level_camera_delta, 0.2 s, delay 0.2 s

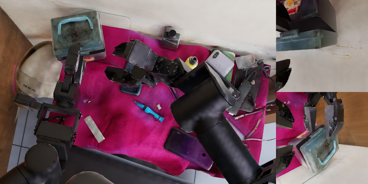R -70 931 231, -71 64 30, 39 -1 92, 36. L -161 938 264, 21 20 96, 4 -98 19, 62. Camera 1060, 0 99 15, 100 0 0

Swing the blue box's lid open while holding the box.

R491502506499496501498 L497481511496500501501
